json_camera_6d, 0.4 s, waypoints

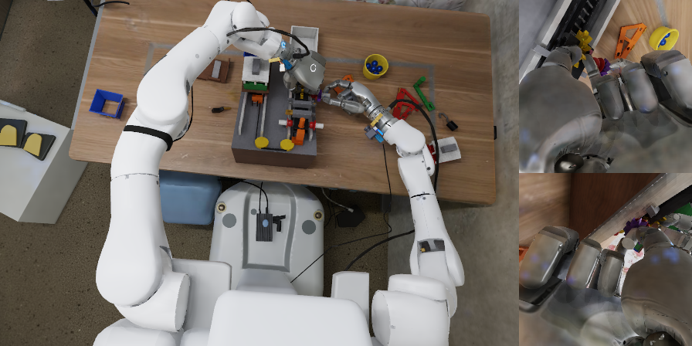R 201 -239 977, -96 5 29, -14 80 -59, 14, tips -57 -149 233, -55 -171 234, -29 -143 139, -8 -144 134, 11 -149 126. L 130 -249 963, -1 -4 100, 100 -2 1, 4, tips -57 160 215, -58 173 218, -33 153 124, -12 156 120, 8 161 112. Camera 1037, 0 -20 -98
{"right": {"position": [0.201, -0.239, 0.977], "rotation": [0.260, 0.599, 0.757, -0.137, 0.799, -0.585], "gripper": 0.014, "thumb": [-0.057, -0.149, 0.233], "index": [-0.055, -0.171, 0.234], "middle": [-0.029, -0.143, 0.139], "ring": [-0.008, -0.144, 0.134], "little": [0.011, -0.149, 0.126]}, "left": {"position": [0.130, -0.249, 0.963], "rotation": [-0.015, -0.999, -0.036, 1.000, -0.015, 0.012], "gripper": 0.004, "thumb": [-0.057, 0.160, 0.215], "index": [-0.058, 0.173, 0.218], "middle": [-0.033, 0.153, 0.124], "ring": [-0.012, 0.156, 0.120], "little": [0.008, 0.161, 0.112]}}

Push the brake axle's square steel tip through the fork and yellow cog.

{"right": {"position": [0.201, -0.239, 0.977], "rotation": [0.260, 0.599, 0.758, -0.137, 0.800, -0.585], "gripper": 0.000, "thumb": [-0.057, -0.149, 0.233], "index": [-0.055, -0.171, 0.234], "middle": [-0.029, -0.143, 0.139], "ring": [-0.008, -0.144, 0.134], "little": [0.011, -0.149, 0.126]}, "left": {"position": [0.130, -0.250, 0.961], "rotation": [0.002, -1.000, -0.028, 1.000, 0.002, -0.016], "gripper": 0.000, "thumb": [-0.058, 0.159, 0.216], "index": [-0.058, 0.173, 0.218], "middle": [-0.033, 0.153, 0.124], "ring": [-0.012, 0.156, 0.120], "little": [0.008, 0.161, 0.112]}}
